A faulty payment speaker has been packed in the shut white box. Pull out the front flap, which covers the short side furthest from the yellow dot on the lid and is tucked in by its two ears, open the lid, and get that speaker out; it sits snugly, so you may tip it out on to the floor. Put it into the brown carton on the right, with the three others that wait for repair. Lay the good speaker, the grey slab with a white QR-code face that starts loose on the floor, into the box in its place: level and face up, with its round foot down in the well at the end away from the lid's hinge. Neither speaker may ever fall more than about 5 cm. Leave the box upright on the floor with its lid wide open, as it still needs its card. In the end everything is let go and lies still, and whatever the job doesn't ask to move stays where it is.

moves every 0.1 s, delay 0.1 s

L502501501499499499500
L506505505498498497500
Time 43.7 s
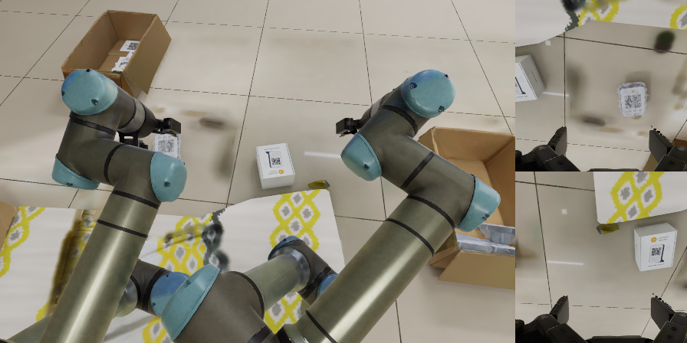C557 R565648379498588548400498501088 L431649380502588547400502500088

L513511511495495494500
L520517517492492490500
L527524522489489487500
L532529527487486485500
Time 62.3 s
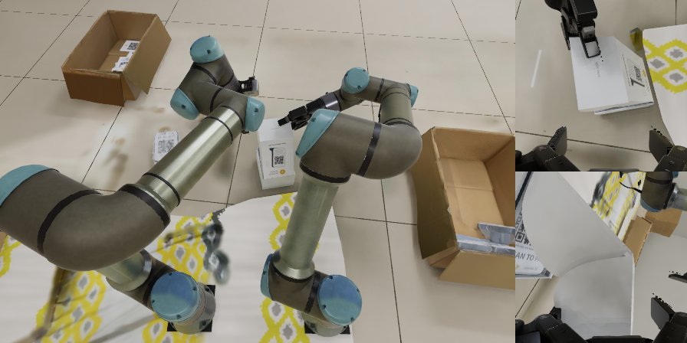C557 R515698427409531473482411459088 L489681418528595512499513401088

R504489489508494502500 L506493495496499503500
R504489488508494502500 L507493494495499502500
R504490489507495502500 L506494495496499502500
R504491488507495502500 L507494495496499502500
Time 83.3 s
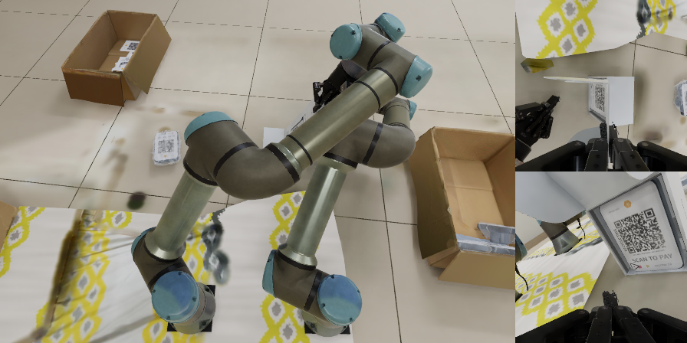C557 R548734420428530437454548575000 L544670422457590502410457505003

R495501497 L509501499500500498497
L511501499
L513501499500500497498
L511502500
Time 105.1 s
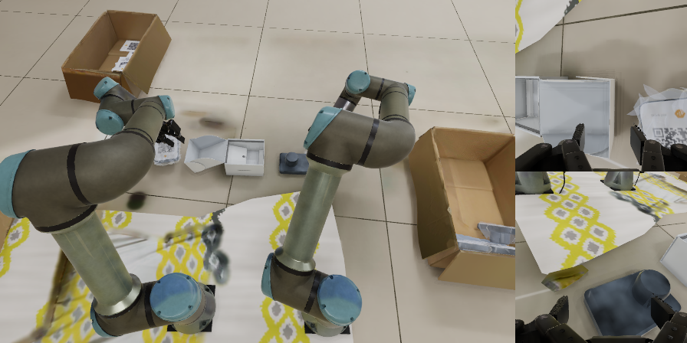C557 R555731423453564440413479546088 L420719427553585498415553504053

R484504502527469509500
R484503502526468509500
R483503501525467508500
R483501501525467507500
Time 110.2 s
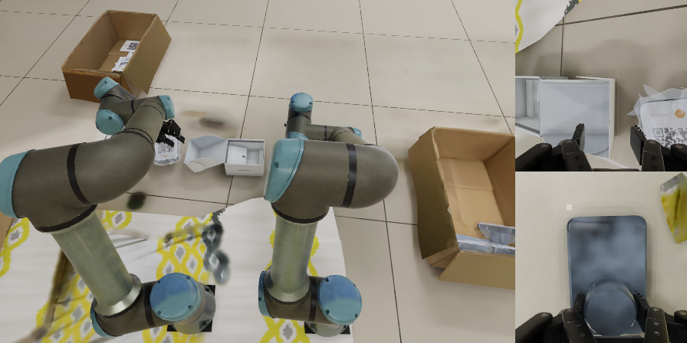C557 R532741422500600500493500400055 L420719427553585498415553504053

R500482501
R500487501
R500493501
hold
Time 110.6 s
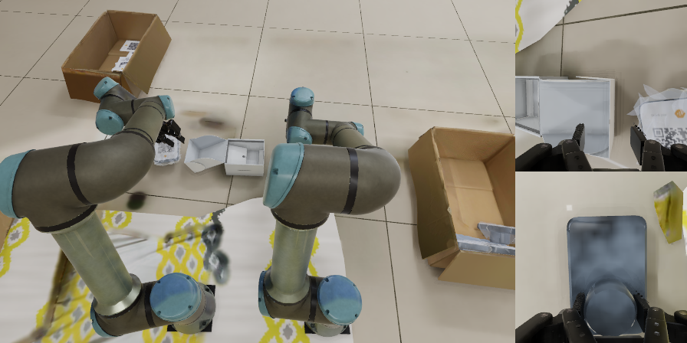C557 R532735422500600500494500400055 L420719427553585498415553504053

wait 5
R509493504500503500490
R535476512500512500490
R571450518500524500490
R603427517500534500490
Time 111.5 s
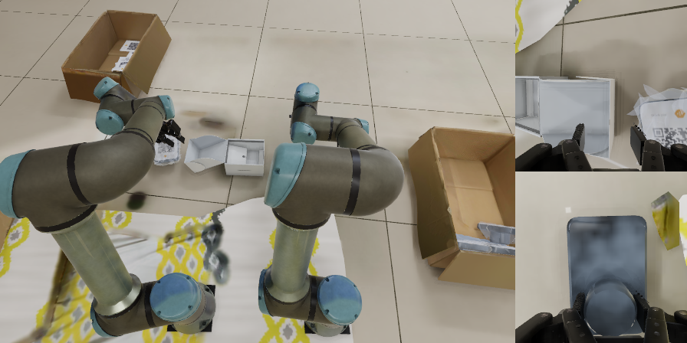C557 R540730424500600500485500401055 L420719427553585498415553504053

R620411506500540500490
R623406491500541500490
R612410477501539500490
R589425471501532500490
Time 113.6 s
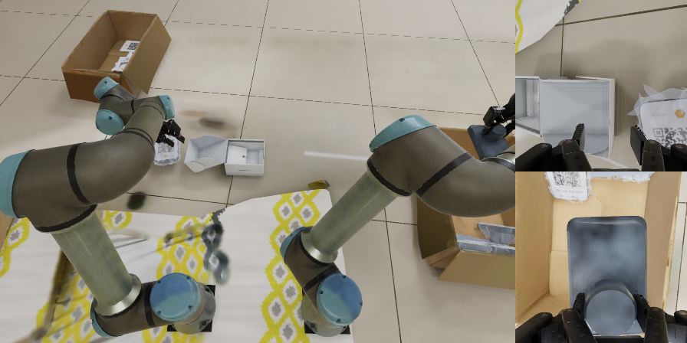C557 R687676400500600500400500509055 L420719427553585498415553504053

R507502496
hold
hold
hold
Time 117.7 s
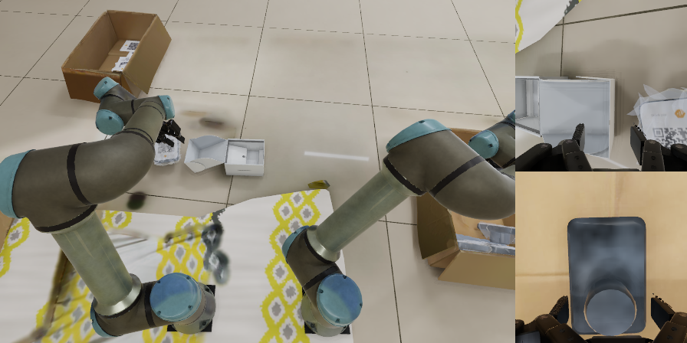C557 R692735398500600500401500513088 L420719427553585498415553504053

R509423505
R507393504
R500384500
R493396497
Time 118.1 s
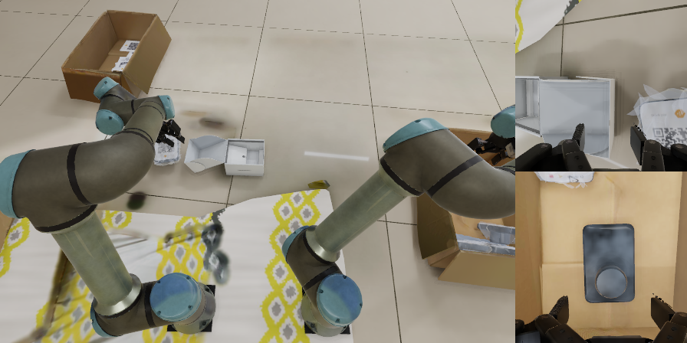C557 R694708399499600499401499513088 L420719427553585498415553504053

R491428496
R495466497
R498490500
R500498500
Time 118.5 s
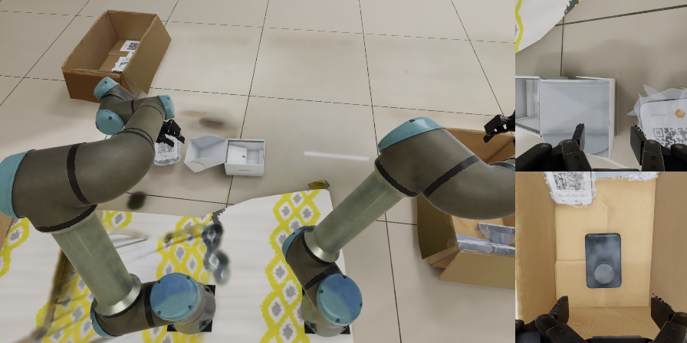C557 R692685398499600499401500513088 L420719427553585498415553504053

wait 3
L495500497505505506500
L490500493510509511500
L487500491513512515500
L487499491513511514500
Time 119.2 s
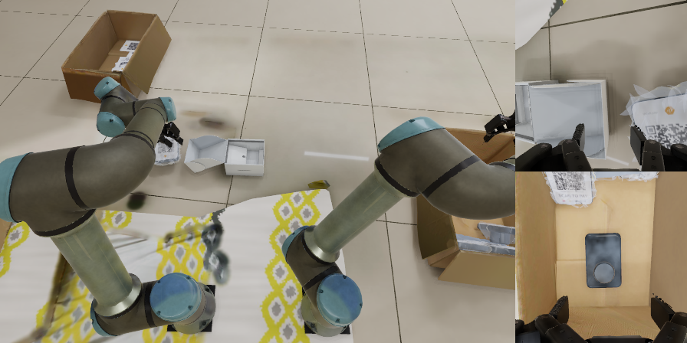C557 R692685398500600499401500513088 L417719426545589501412545513053

L488499491513511515500
L488499490513512515500
L488499491513512515500
L487499491513512514500
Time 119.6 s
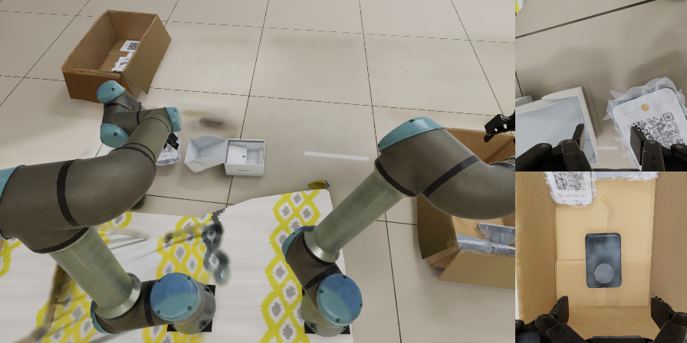C557 R692685398500600500401500513088 L413719423531595509408527530053

L488499492513511514500
L489500492513511515500
L490501493513511515500
L491502492513512515500
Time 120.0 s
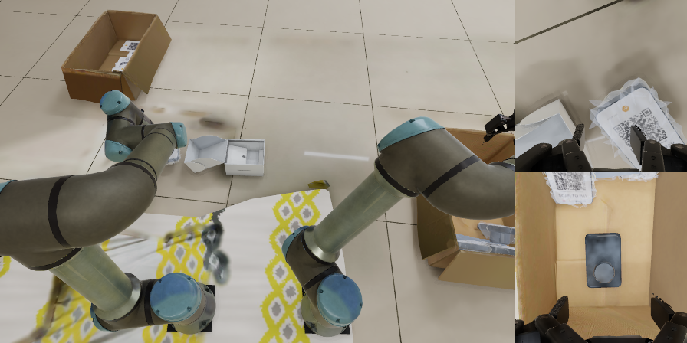C557 R692684398500600500401500513088 L408719420514596523412501547053

L492503493513512514500
L493503493513512514500
L494505494513511514500
L495505495513511515500
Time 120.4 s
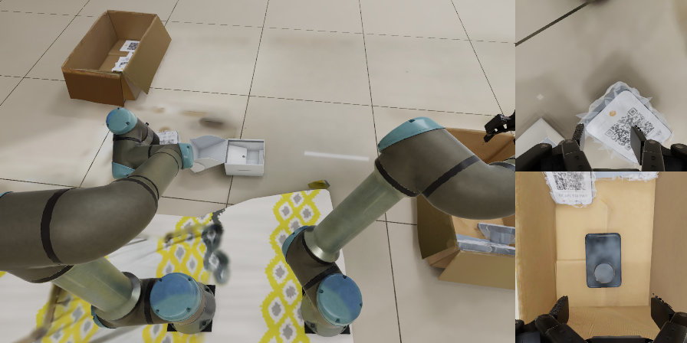C557 R692684398500600500401500513088 L405720417501592538422477558053

L497507496513511515500
L497507496513512515500
L499508496513512515500
L499510496512512515500
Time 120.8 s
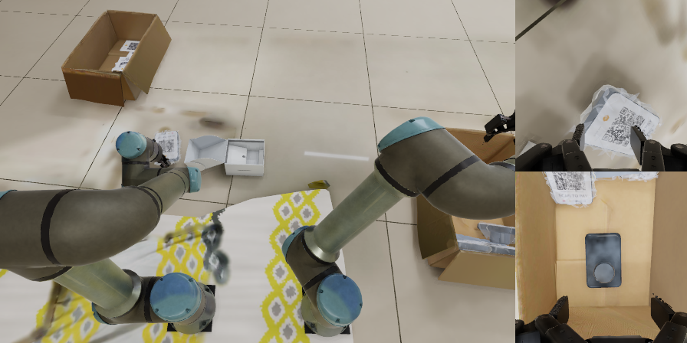C557 R692684398500600500401500513088 L404722415491584554437453562053

L500507497508507509500
L500507498507506508500
L501506498508506508500
L501508498508508510500
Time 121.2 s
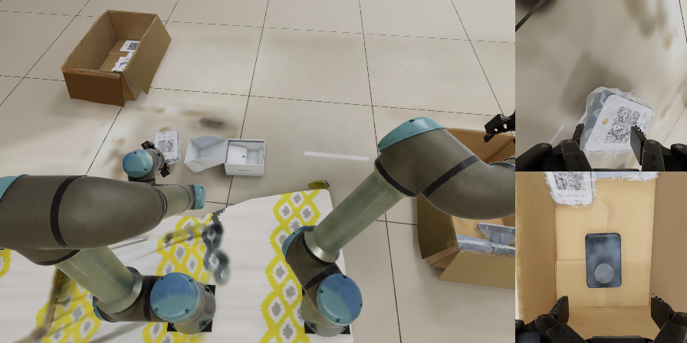C557 R692684398500600500401500513088 L404725415486575564451438561053

L501507498507507509500
L501506499506506508500
L501507498507506508500
L501506498506505507500
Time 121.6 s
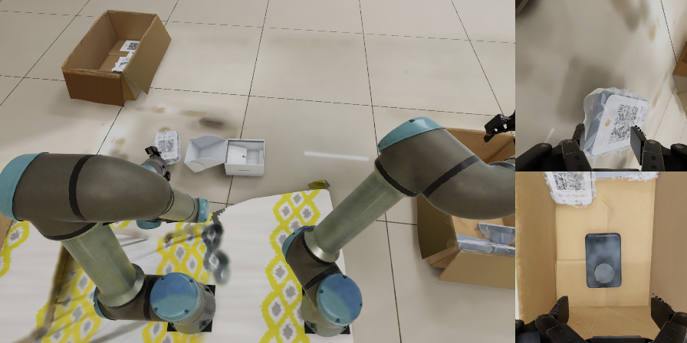C557 R692684398500600500401500513088 L404727414484568572462429559053

L501506498505505506500
L501504499504505505500
L501504499504505505500
L501504499504504505500
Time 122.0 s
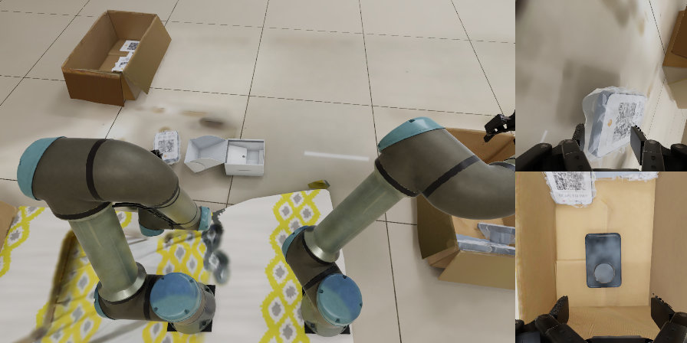C557 R692684398500600500401500513088 L404729413484561578473422556053

L501504499504503505500
L500504499504503504500
L500503499503502503500
L500503499502502502500
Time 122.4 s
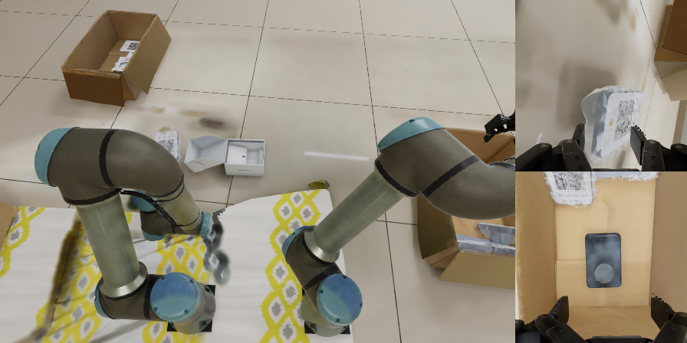C557 R692684398500600500401500513088 L404730413484556581480417553053

L501502499502502503500
L501503499503503503500
L501503499503503503500
L500503500503502503500
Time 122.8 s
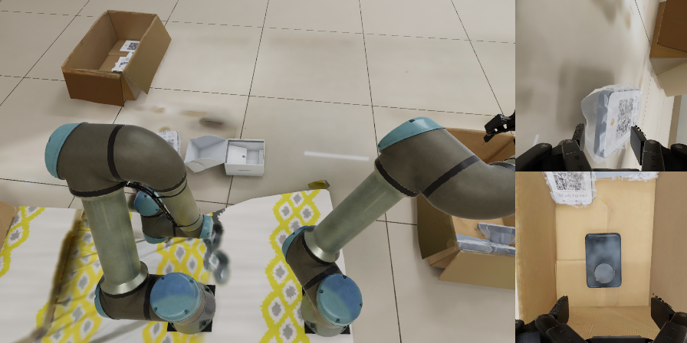C557 R692684398500600500401500513088 L404731413485553584484415550053

L500503500502502504500
L500503499502502504500
L501503499503503503500
L501503499503503503500
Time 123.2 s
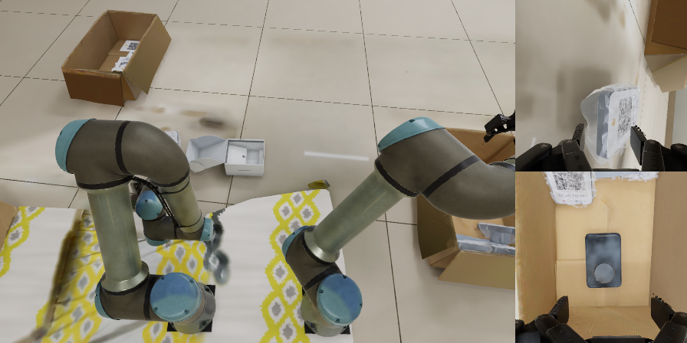C557 R692684398500600500401500513088 L404732413485550585489413548053

L500502499502502502500
L500501500
hold
hold
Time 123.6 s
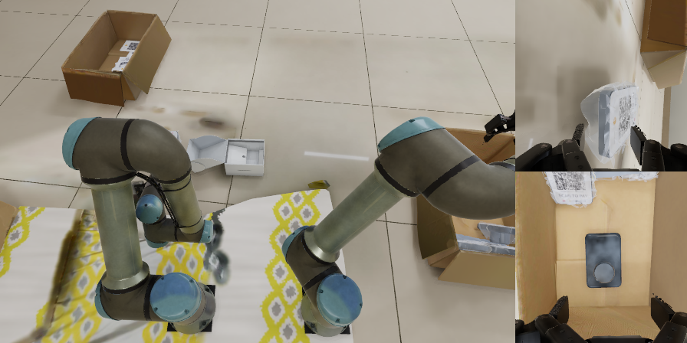C557 R692684398500600500401500513088 L405732413486547587492412546053

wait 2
L500502506
L499504511
L498506515
L498506512
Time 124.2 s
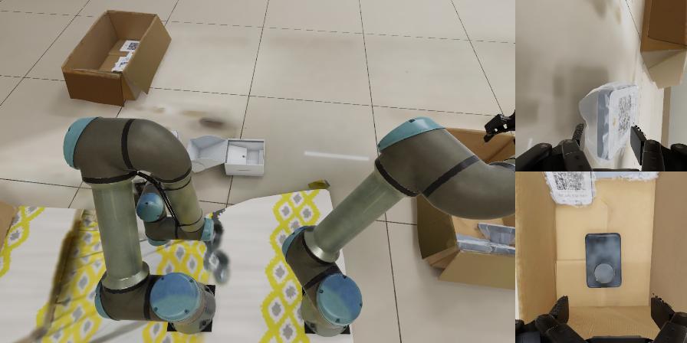C557 R692684398500600500401500513088 L404733415486547587492412546053

L498506513
L498507513
L498508515
L498507512
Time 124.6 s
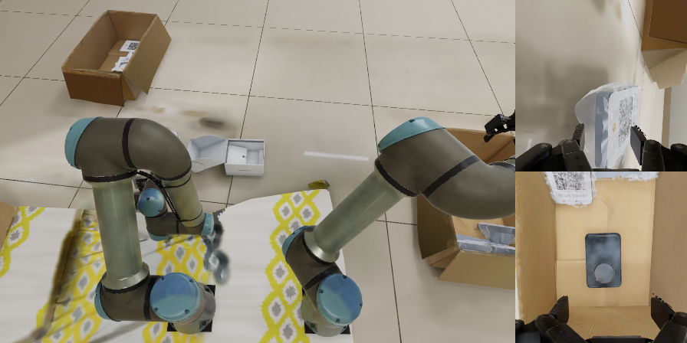C557 R692684398500600500401500513088 L404735420486547587492412546053

L498507512
L497507512
L498509514
L498507512
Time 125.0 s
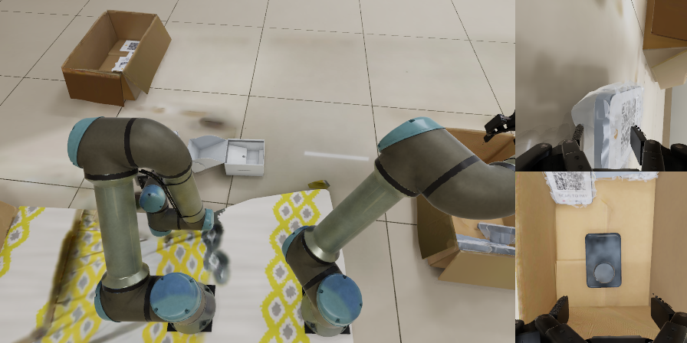C557 R692684398500600500401500513088 L403738425486547587492412546053

L499499509500500500494
L498491506500500500494
L499487505500500500494
L499486505500500500494
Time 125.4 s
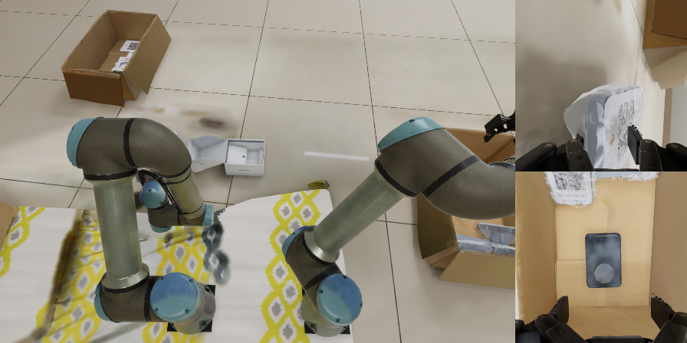C557 R692684398500600500401500513088 L402737428486547587492412546047

L499486506500500500494
L499488505500500500495
L498488506
L499488507
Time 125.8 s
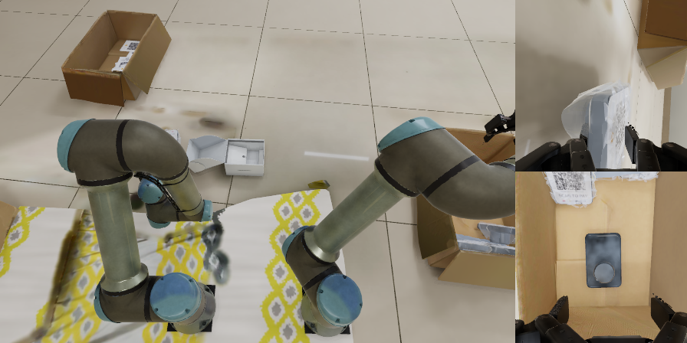C557 R692684398500600500401500513088 L402733430486547587492412546041

L499488507
L499489507500500500493
L498488508500500500492
L498489508500500500493
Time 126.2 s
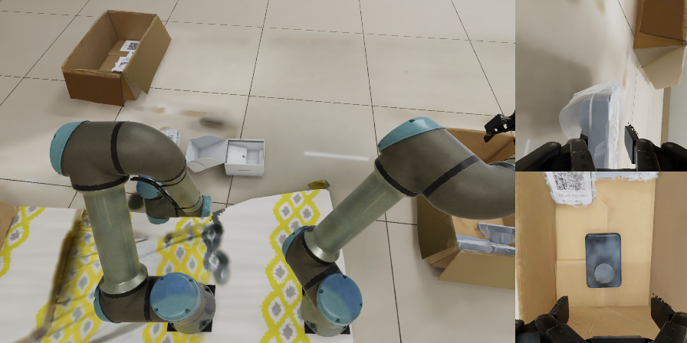C557 R692684398500600500401500513088 L402729432486547587492412546037

L499494505500500500466
L500498501500500500467
L500499500500500500469
L500499500500500500480
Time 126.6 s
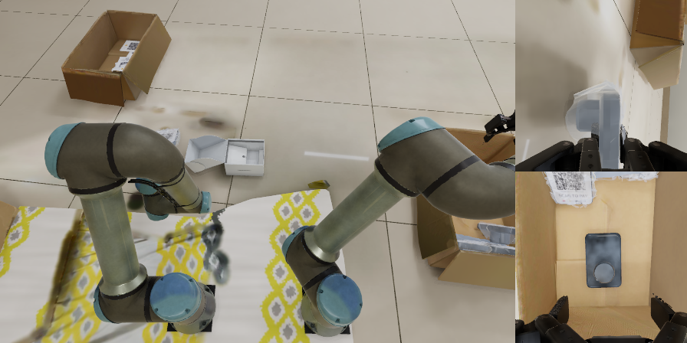C557 R692684398500600500401500513088 L401727434486547587492412547021

L500499500500500500479
L500499500500500500479
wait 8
L500494501500502500490
L501488502500504500490
L501483503501505500490
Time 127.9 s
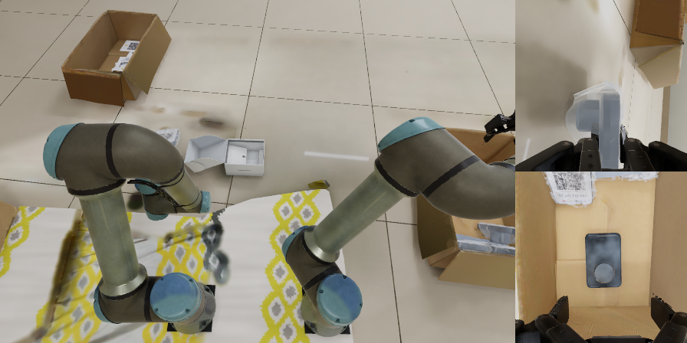C557 R692684398500600500401500513088 L402726434487547587493412547021

L502484503501505500490
L501484503500505500490
L501483504500506500490
L501483504500506500490
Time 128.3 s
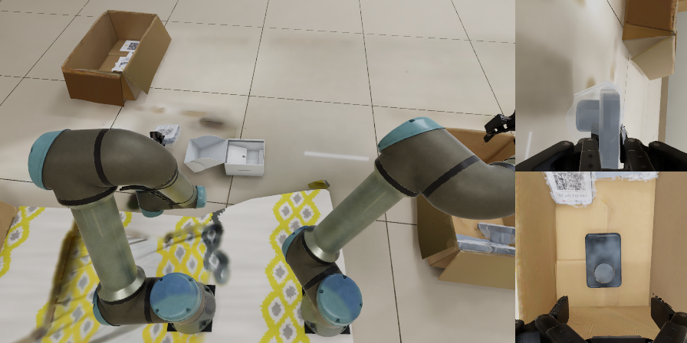C557 R692684398500600500401500513088 L402720435493547588496412547021

L501485503501505500490
L502485503500505500490
L502485503500505500490
L503483503500506500490
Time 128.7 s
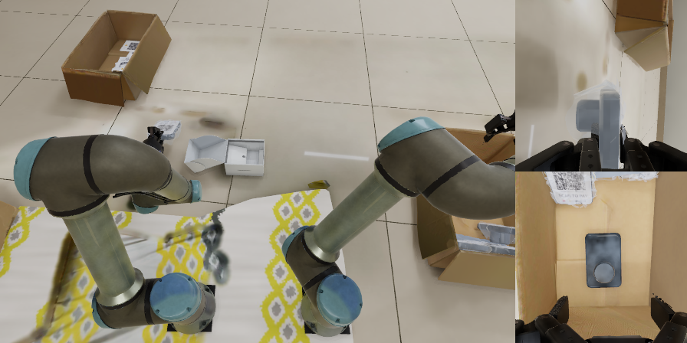C557 R692684398500600500401500513088 L403714436499547588499412547021

L503484503501506500490
L503483503501506500490
L503483504500506500490
L502483503500506500490
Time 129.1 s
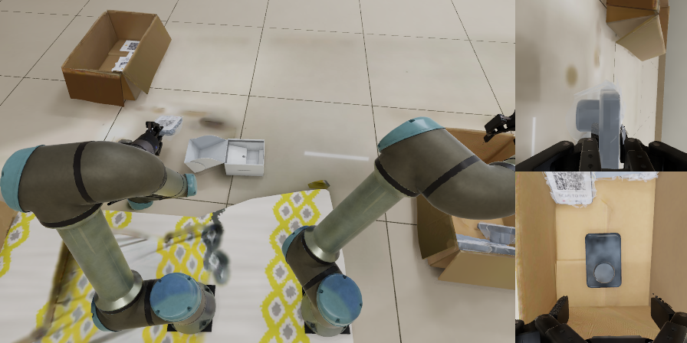C557 R692684398500600500401500513088 L404709437506547588502412547021

L505484503500507500490
L507486502500508500490
L510485503500509500490
L509485503501509500490
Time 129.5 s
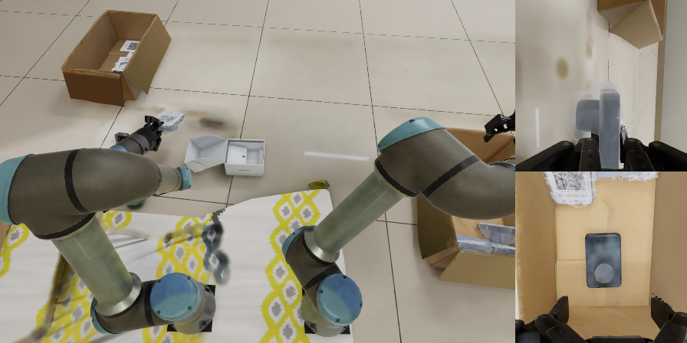C557 R692684398500600500401500513088 L406704438513547587506412547021

L509485503501508500490
L510488502501509500490
L513489502500509500490
L514490502500510500490
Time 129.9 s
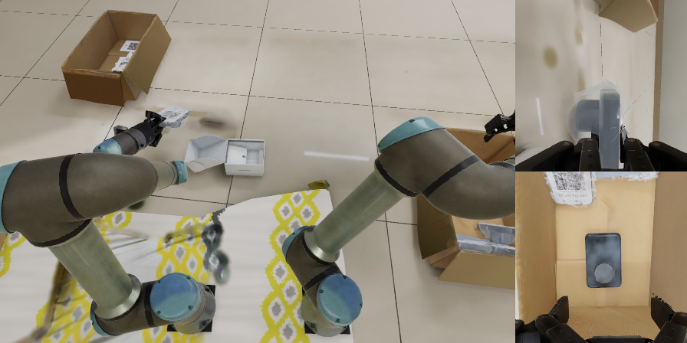C557 R692684398500600500401500513088 L410699438524546585512411545021

L514489502500509500490
L511492501500508500490
L512493501500508500490
L513494501500508500490
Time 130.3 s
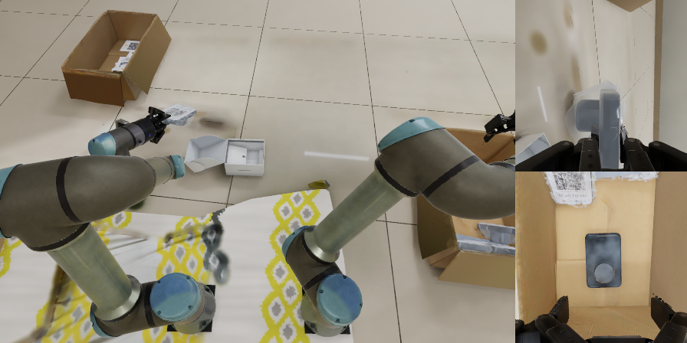C557 R692684398500600500401500513088 L415695439533547582516412544021

L516493501501509500490
L516494500501509500490
L514495501501508500490
L513496501500508500490
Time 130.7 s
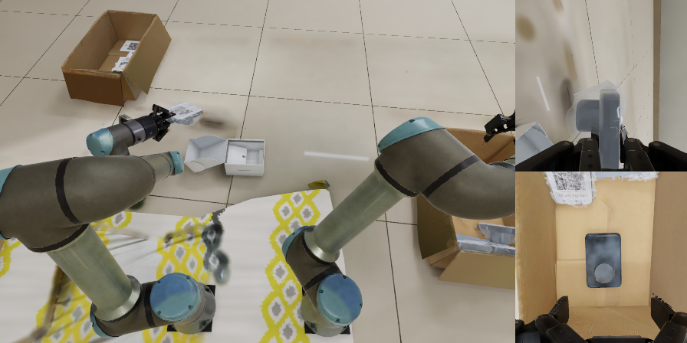C557 R692684398500600500401500513088 L419694439541546579521411541021

L514496501500509500490
L517497500500510500490
L517497500500509500490
L514498501500508500490
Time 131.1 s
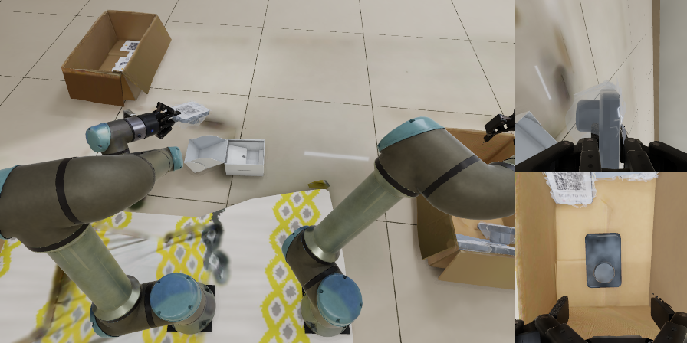C557 R692684398500600500401500513088 L426692439550546573526411538021

L515497501500508500490
L515497501500509500490
L517497500500509500490
L517496500500509500490
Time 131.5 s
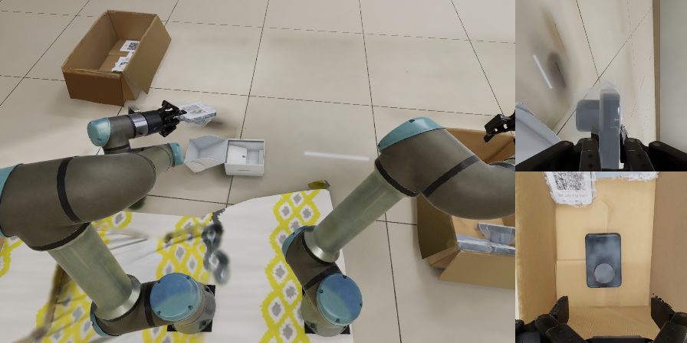C557 R692684398500600500401500513088 L431691439558546567529411536021

L515498500500508500490
L515498500500509500490
L516498500501509500490
L518499499500510500490
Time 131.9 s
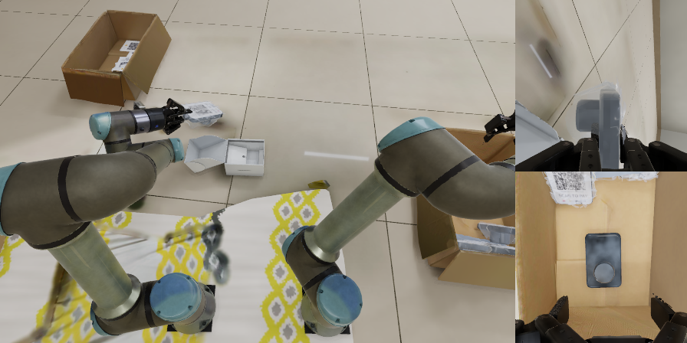C557 R692684398500600500401500513088 L436690439565546561533411532021

L517500499500510500490
L513500499500508500490
L513501499500508500490
L514502498500509500490
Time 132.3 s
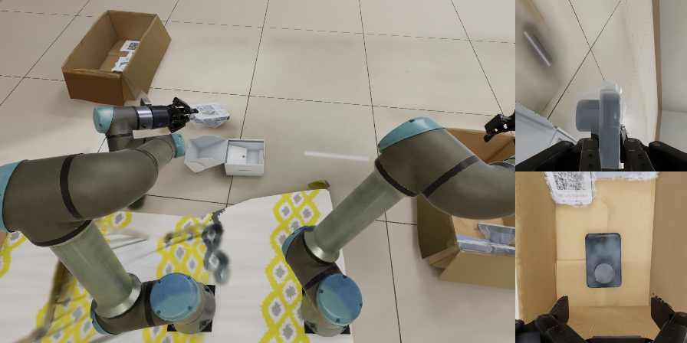C557 R692684398500600500401500513088 L442689438571546554536411528021

L517502497500511500490
L517502497500510499490
L512501498500507499490
L512503498500507500490
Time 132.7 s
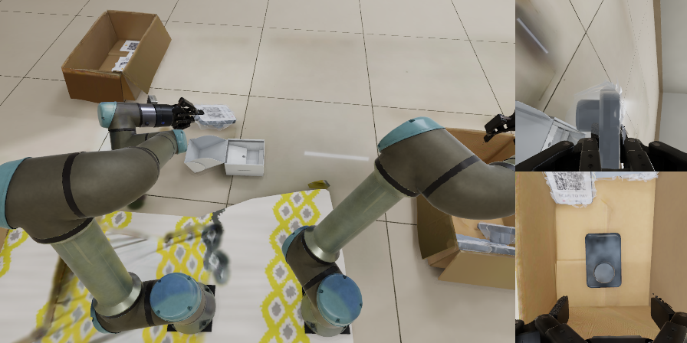C557 R692684398500600500401500513088 L447690437577546545539411524021

L513504496500508500490
L516505495500510500490
L515505495500511500490
L511504497500508500490
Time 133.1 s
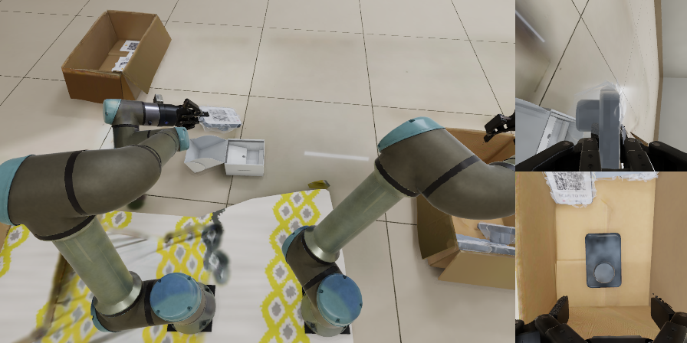C557 R692684398500600500401500513088 L452691435581546537541411520021

L511505496500507500490
L511507495500507499490
L514509493500510500490
L513508494500510500490
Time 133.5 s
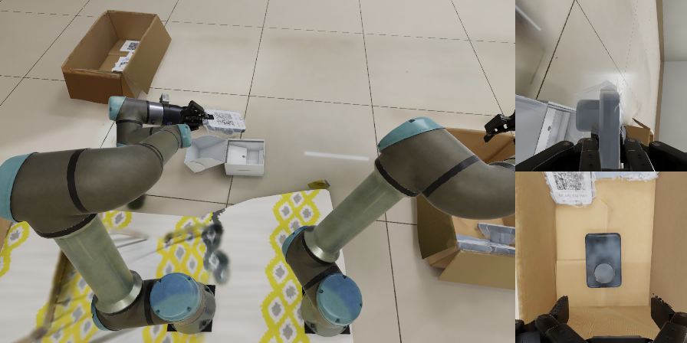C557 R692684398500600500401500513088 L456693433585546527543411515021

L511506495500508500490
L510506495501507499490
L510507495500507499490
L511508494500508500490
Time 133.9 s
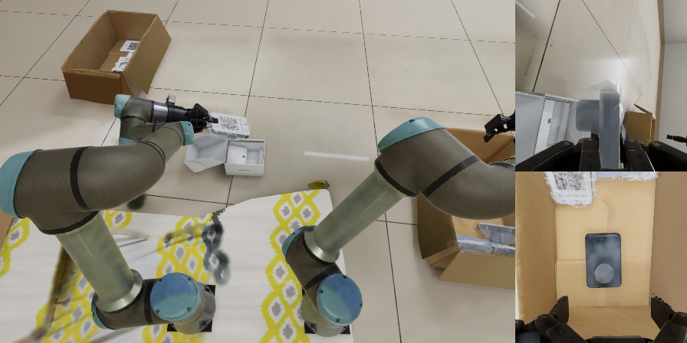C557 R692684398500600500401500513088 L460695431587545519544411510021

L510507495500507500490
L508506495500507500490
L507506496500506500490
L506504497500505500490
